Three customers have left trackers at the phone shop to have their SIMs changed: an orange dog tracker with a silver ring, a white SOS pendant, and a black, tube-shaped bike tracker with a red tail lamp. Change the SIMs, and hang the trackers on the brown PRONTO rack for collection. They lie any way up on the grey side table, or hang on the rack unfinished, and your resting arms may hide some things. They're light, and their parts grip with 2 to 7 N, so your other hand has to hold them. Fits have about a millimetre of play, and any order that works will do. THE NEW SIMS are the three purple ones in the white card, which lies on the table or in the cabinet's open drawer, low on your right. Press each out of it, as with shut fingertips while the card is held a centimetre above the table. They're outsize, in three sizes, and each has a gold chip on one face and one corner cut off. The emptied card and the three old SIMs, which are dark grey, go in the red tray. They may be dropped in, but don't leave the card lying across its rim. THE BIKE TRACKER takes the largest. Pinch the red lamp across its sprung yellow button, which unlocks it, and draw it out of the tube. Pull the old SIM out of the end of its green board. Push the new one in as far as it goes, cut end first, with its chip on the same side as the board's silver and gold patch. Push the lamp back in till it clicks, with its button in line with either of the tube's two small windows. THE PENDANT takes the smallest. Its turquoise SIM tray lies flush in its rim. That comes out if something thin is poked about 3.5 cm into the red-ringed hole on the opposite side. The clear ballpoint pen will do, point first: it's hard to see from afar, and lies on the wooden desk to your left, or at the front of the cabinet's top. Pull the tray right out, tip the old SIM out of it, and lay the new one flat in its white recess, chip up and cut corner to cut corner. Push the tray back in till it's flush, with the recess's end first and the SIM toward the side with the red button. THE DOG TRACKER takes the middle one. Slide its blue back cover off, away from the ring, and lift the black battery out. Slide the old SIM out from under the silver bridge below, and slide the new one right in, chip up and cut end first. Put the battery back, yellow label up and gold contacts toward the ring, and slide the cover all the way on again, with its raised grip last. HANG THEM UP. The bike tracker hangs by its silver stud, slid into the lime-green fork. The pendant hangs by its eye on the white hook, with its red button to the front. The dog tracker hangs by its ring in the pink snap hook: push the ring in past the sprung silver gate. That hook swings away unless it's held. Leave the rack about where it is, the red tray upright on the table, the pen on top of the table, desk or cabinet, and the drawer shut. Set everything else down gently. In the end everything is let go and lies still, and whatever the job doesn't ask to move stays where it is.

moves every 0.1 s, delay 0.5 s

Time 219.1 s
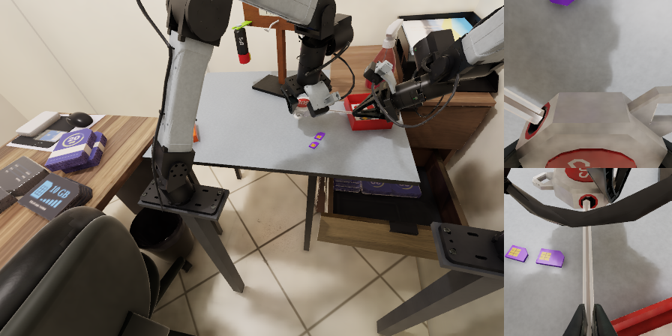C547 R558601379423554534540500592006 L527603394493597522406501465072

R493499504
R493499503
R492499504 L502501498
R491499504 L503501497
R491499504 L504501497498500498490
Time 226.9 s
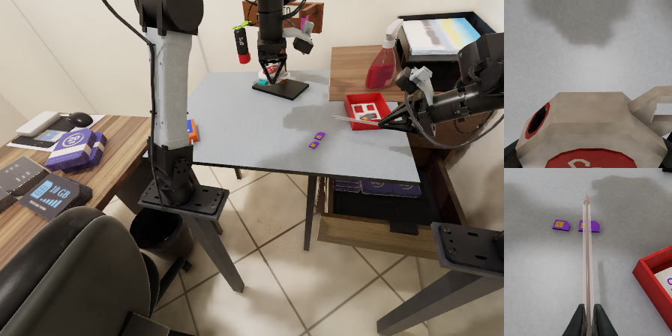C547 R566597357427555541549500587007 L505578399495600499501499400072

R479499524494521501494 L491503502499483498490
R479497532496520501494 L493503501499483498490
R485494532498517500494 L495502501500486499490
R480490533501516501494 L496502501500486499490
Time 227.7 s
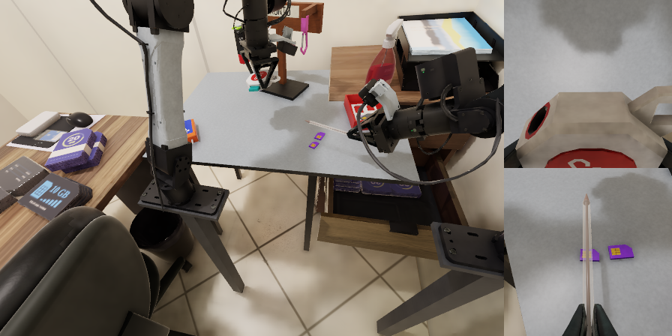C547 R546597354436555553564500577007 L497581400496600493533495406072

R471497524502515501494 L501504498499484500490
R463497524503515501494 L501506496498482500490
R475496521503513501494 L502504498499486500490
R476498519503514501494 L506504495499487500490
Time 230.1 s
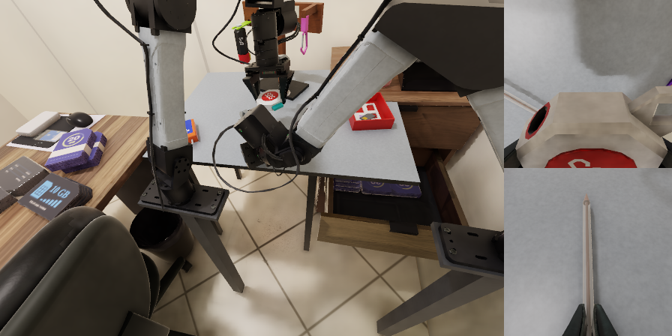C547 R488613368467555577592499540007 L504590387500598479593493464072

R501508508 L506502504
R503506509 L506502503
R504504510 L506502503
R504503510 L505502502
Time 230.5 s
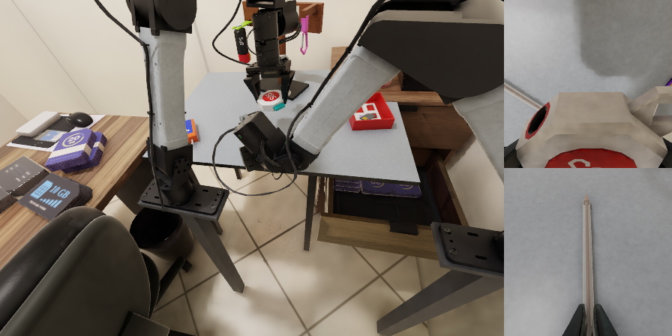C547 R487615369467553578592500538007 L504590387500598479594493467072

R503503508 L503503502
R502503508 L501502501
R502503507
R502503507
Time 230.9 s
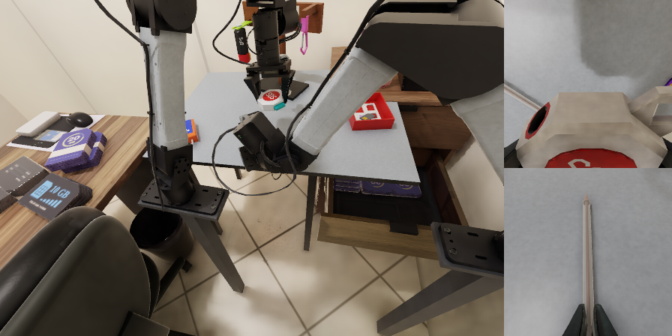C547 R487615369467553579593501538007 L505590387500598479594493467072

R502503507
R502503507
R502503507
R503503506
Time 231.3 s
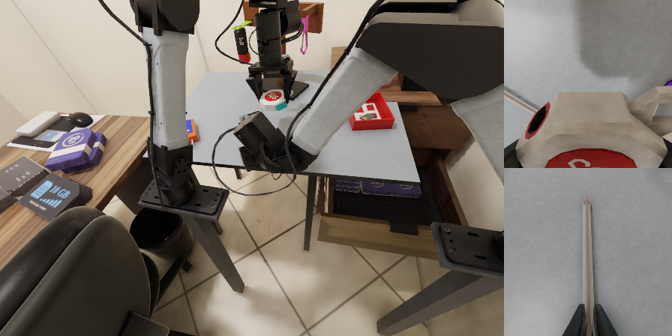C547 R487615369467553579593501538007 L506591387500598479594493467072

R504503504
R504503502
R503503501
R503503501
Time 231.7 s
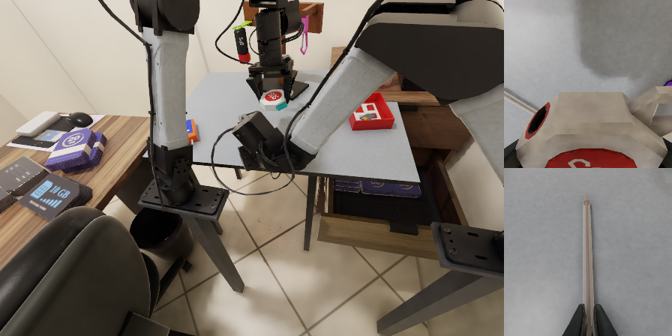C547 R486615370468553579593500538007 L506591387500598479594493467072

R503503501
R503503500
R502503500
R502503500
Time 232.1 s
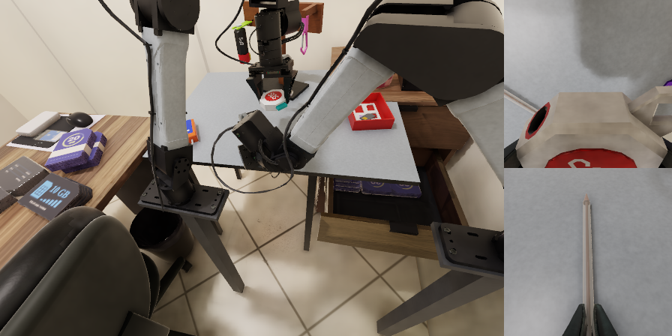C547 R487615371468553579593500537007 L506591387500598479594493467072

R502503500
R502503500
R502503500
R502503500
R502503500
R501503499
R501502499
R501502499
R501503499500500500524
R501502499500500500524
R500502498499499500517
R496503494499497500500
R496503494499497500500
R496503494498497500500
R497484491499497501500
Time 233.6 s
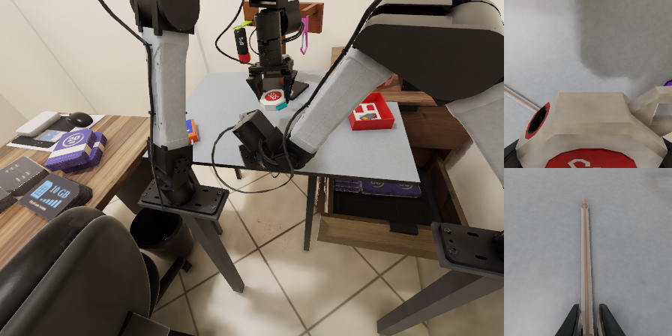C547 R488615372470552580594499535021 L506591387500598479594493467072

R498465487500497502500
R499454484500498503500
R499446486501499504500
R495431480505498507500
R494417472507497509500
R492426478507498510500
R501426482508499509500
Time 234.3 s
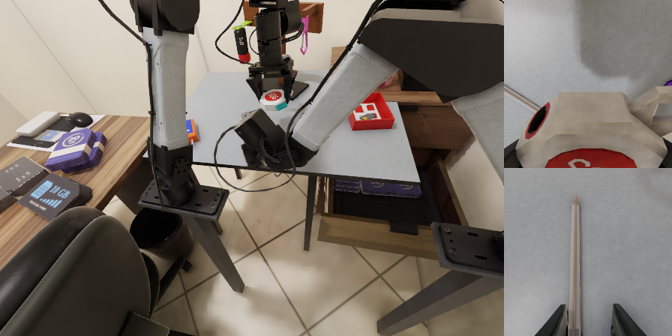C547 R490615371472555579593496536030 L506591387500598479594493467072

R514429482508499505500
R530425488507499504512
R518431495508500507512
R524433502507500508506
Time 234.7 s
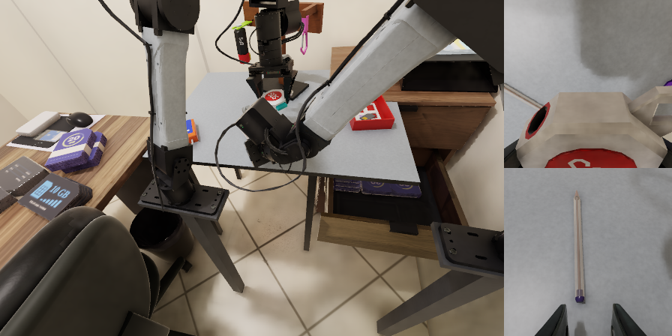C547 R492603362470557576591494540030 L506591387500598479594493467072

R535442503506499505500
R547439505507499504500
R539447517509498506500
R529464526509496506500
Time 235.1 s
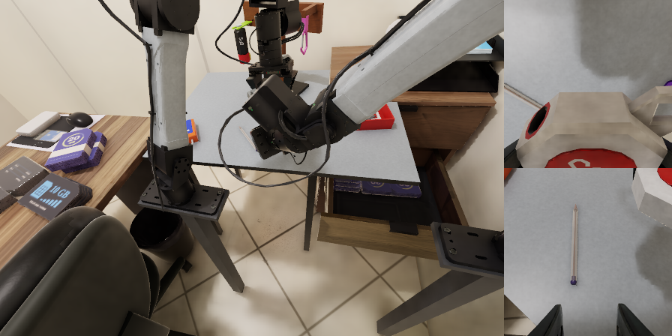C547 R499593358469557576590492542039 L506591387500598479594493467072

R520481525508495504500
R508494517505495502500
R497496511504496503500
R493500510503497502500
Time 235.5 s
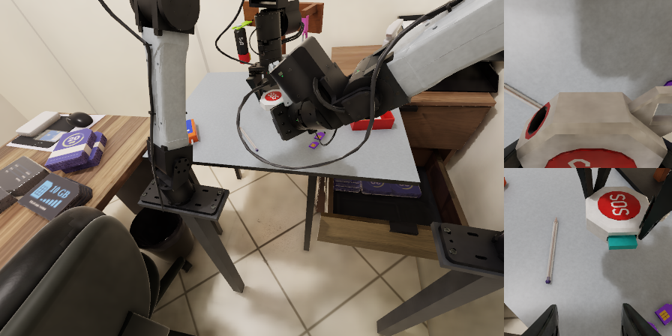C547 R511581359469555577590491543042 L506591387500598479594493467072

R496502509502499502500
R497496509503500503500
R497492508504500504500
R497489508504500504500
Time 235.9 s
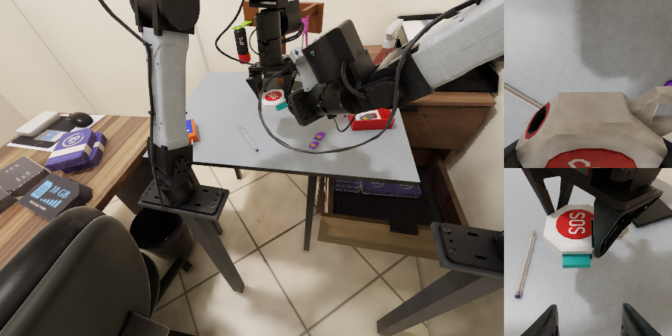C547 R518581366466552579589490544042 L506591387500598479594493467072

R498490507503501503500
R498488507503501504500
R495482505505501505500
R492476504506501506500
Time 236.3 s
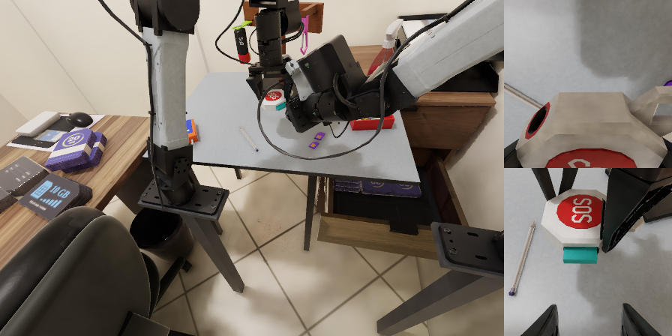C547 R517587368466554577588489547042 L506591387500598479594493467072

R493475503505501506500
R494476503505502506500
R495476504505502506500
R495476504505502506500
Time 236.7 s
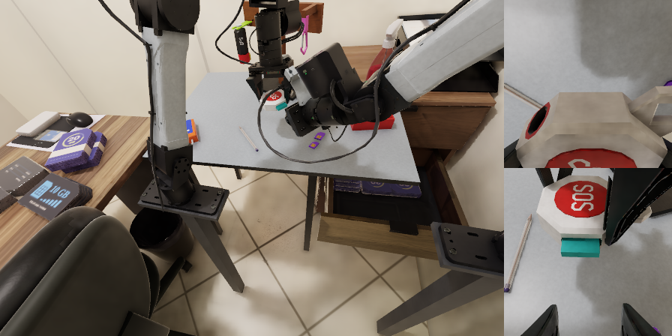C547 R517591369466555576587488547042 L506591387500598479594493467072

R495476504505502505500
R495476504505502505500
R496476505505502505500
R495477504505501505500
R494478504504501505500
R495482503503500504500
R496489501502500503500
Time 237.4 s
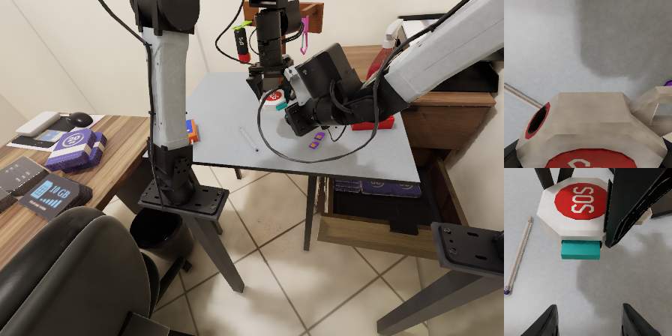C547 R517591369466555577588488547042 L506591387500598479594493467072

R498497499
R499501499
hold
hold
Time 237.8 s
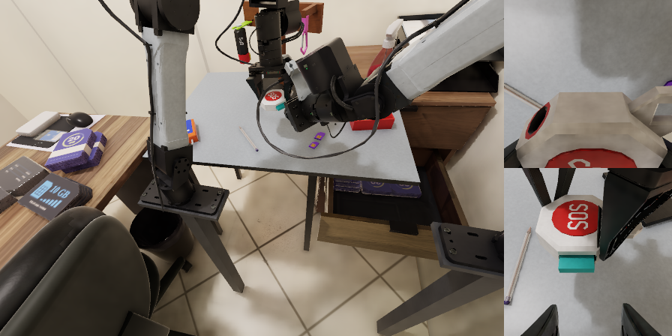C547 R516585371466550579589490545042 L506591387500598479594493467072

R500502499
R500502499
R500502499
R501502499
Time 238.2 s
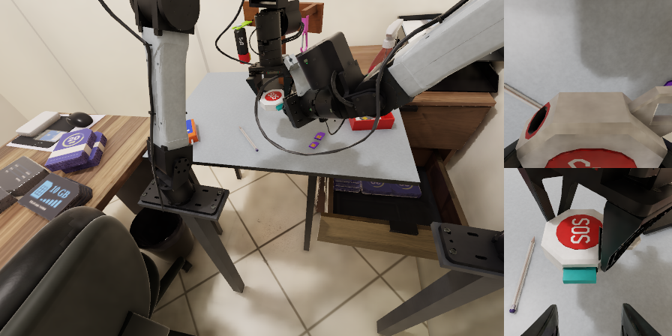C547 R515584371465549580589491545042 L506591387500598479594493467072

R501502499
R501502499
R501502499
R498503501499500500500
R496504503498501501500
R494506505498501502500
R492506506497502503500
R491510507497502502500
R493510506497501501500
R495509504498500498500
R496507503500498497500
R497507503500498497500
R497508502499498496500
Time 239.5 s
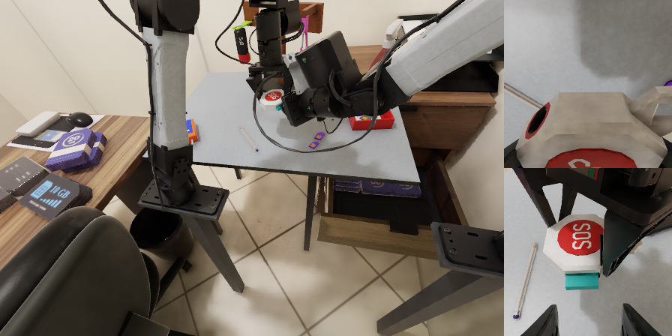C547 R514584372465549580590494543042 L506591387500598479594493467072

R498509502499498496500
R498509502499498497500
R498509502499499497500
R498507502499499497500
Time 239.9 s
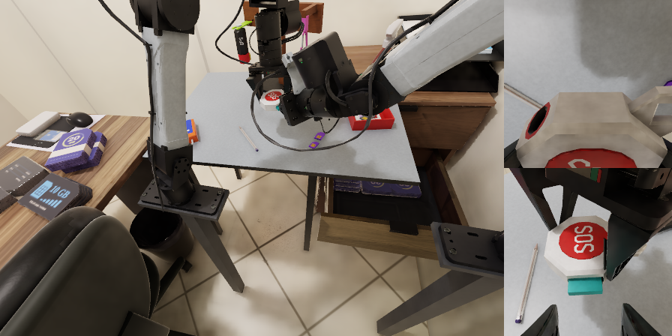C547 R513584372464549580590495543042 L506591387500598479594493467072

R498503501
hold
hold
R501502500
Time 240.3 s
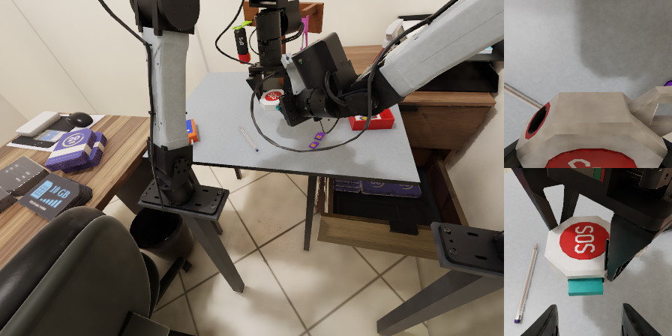C547 R513586372465549580590493544042 L506591387500598479594493467072

hold
hold
hold
hold
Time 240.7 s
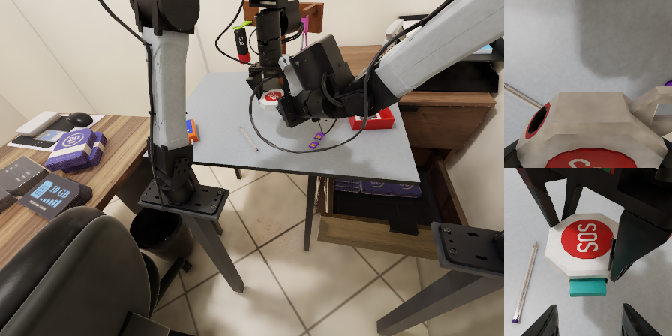C547 R512586373465550579589492544042 L506591387500598479594493467072

R499503505
R497504507
R495505508
R497502506
R498500507
R498499509
R497499511
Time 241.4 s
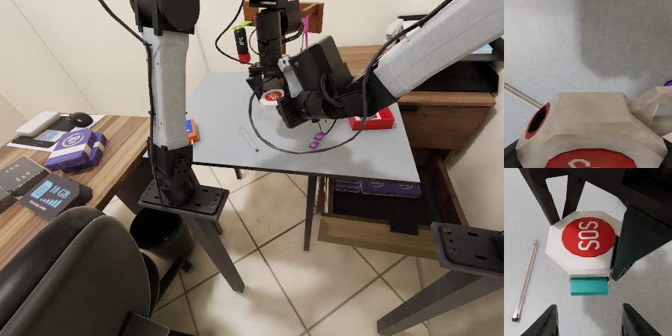C547 R512587373465551579589492545042 L506591387500598479594493467072

R499500512
R500499510
R501498508
R502497507
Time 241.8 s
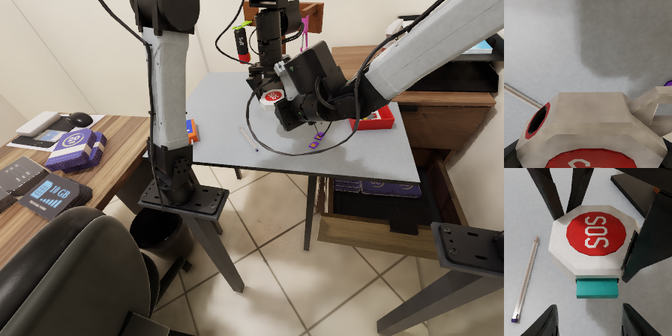C547 R510589374465552578589492546042 L506591387500598479594493467072

R503497506
R503497506
R503497506
R503498505
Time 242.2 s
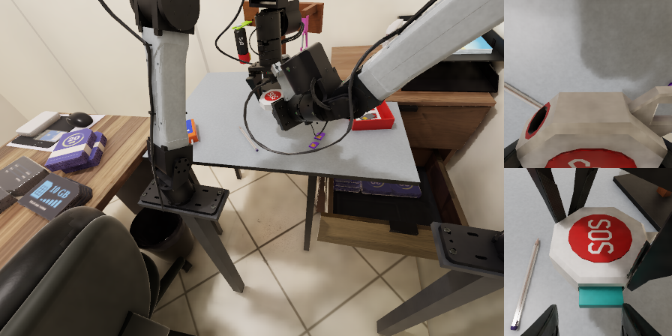C547 R509590376464552578588492546042 L505591388499598480594495466072

R502499503
hold
hold
hold
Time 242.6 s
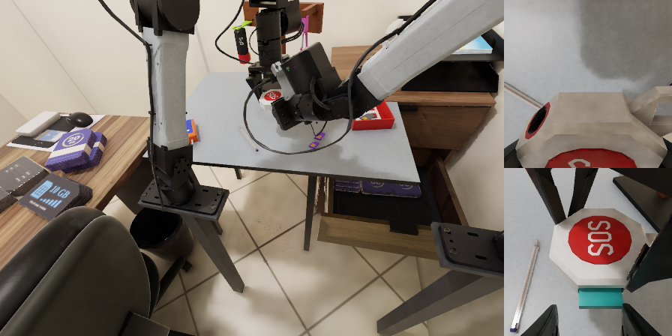C547 R509590376464551578589492546042 L505591388499598481594494466072

hold
R500500501
R501499501
R501500501
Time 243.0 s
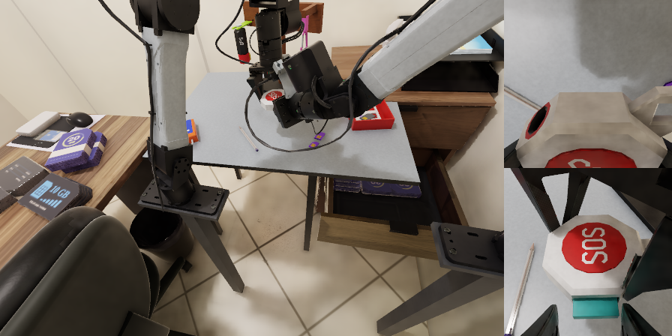C547 R510590377465551579589492545042 L506591388501598480594493467072

hold
hold
hold
R502500502
R503500502
R503500502
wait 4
R500500499500500500494
R501500499500500500494
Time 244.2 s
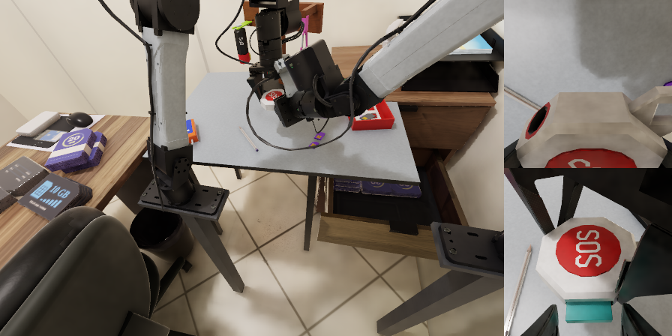C547 R511589378465550579589492545042 L506591388501598480594493467072

R501500499500500500488
R501501499500500500488
R501501499500500500488
R501501499500500500488
R501501499500500500488
R501501499500500500494
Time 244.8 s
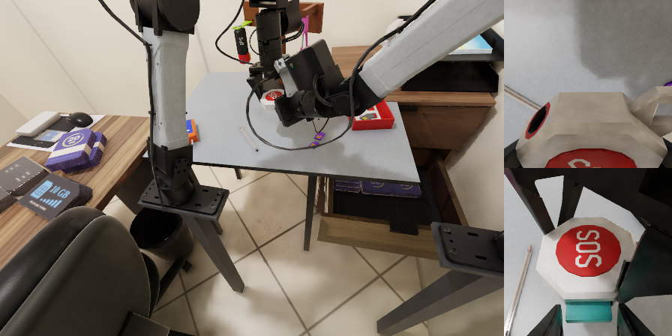C547 R510589378464550579589492545034 L506591388500598480594493466072

R501501499500500500494
R501501499500500500494
R501501499500500500504
hold
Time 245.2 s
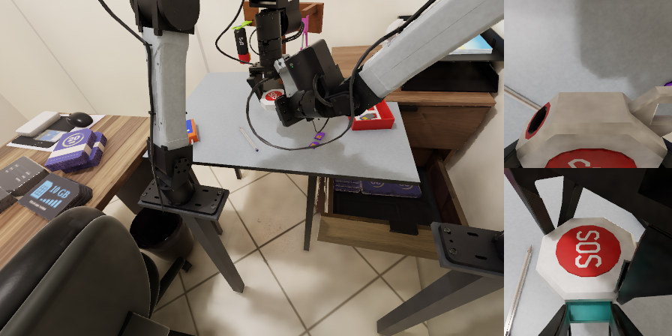C547 R510589378464550579589492545027 L506591388500598480594493466072

hold
R504501485
R506501474
R507501474
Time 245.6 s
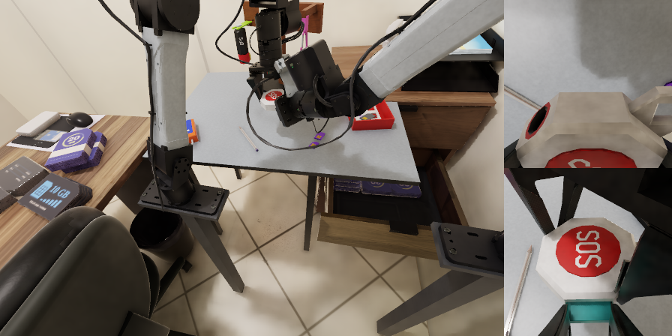C547 R510589378464550579589492545027 L506591388500598480594493466072

R507501475 L496501504
R506503474 L492501509503500502490
R508504471 L491502511504500503490
R508505473 L490502512505500504490
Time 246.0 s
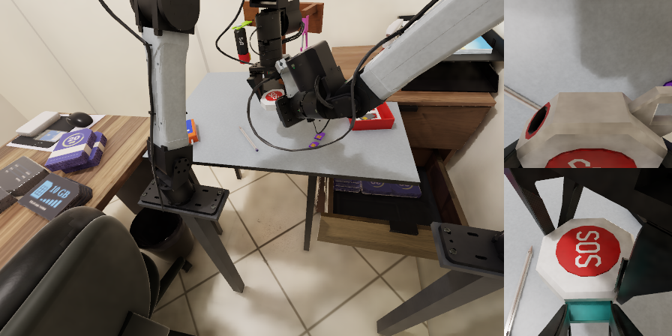C547 R511589377464549579589493545027 L507591387501598479594492466072

R506504480 L495501507503500502490
R507504484498501499500
R505499487 L506500496
R505496488500500500500 L506500495498500497490
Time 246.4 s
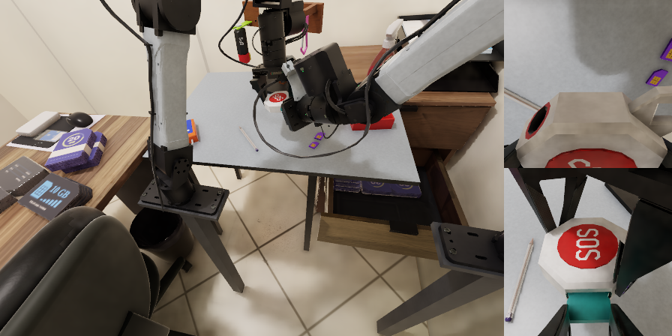C547 R514588372464548580589492545027 L508590385502597476594490466072

R502495490 L506499495498500498490
R499495495 L505500495
R496495499 L504500496
R495494502 L503500497
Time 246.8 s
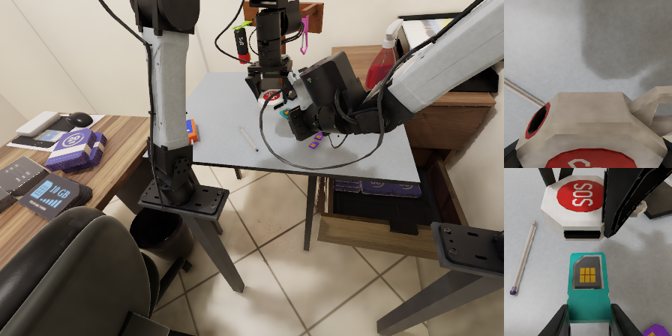C547 R517591367464551579589492546027 L504591388497598482594496466072

R495493502 L502500497
R494493501 L502500498
R493492501
R494492501
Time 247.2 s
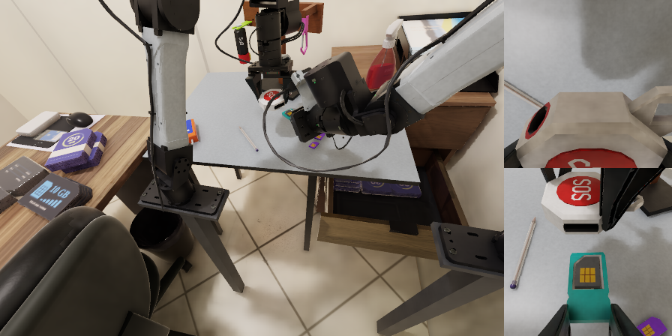C547 R518591365464551578589492546027 L505591388498598481594496466072

R494492501
R493492501
R494492502
R495493502
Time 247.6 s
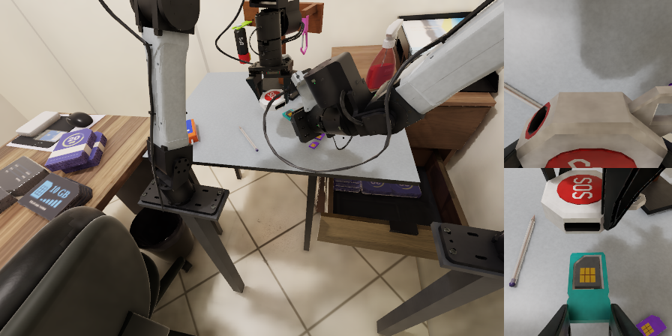C547 R518591365465551578589491546027 L505591388499598480594494466072

R497497500
R499499499
hold
hold
